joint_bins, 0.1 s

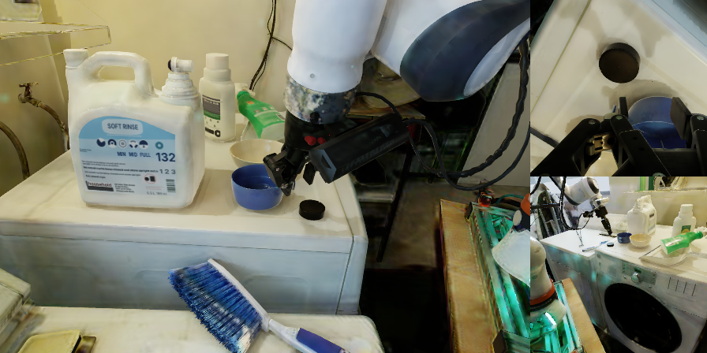R joints 21 4 19 -121 -28 118 85, 467 269 79, 18 -34 -92, 54 82 -20, 44. Camera 336 723 339, 34 -81 -47, -91 -41 5

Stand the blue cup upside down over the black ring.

134 137 127 140 118 116 143 113
